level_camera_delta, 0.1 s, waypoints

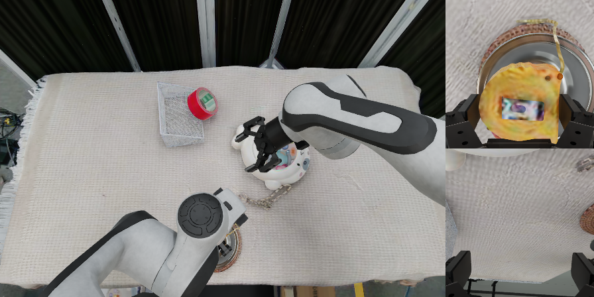R 53 706 270, -69 70 -20, 28 0 -96, 85. L -36 745 63, 0 100 0, 66 0 -75, 66. Camera 850, -1 93 38, 100 1 0

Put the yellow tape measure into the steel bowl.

R500500500500500500499 L508499493499499500460
